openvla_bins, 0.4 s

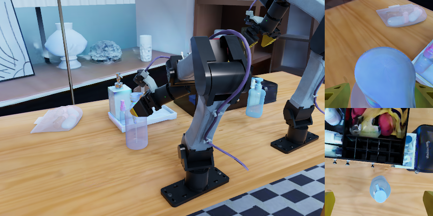R 383 -260 1073, -24 62 74, 85 -23 47, 93. L -87 -3 875, -86 36 37, 22 -38 90, 60. Camera 503, 0 -91 -41

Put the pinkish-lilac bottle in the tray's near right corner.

128 128 128 128 128 128 255 129 131 129 125 128 128 47
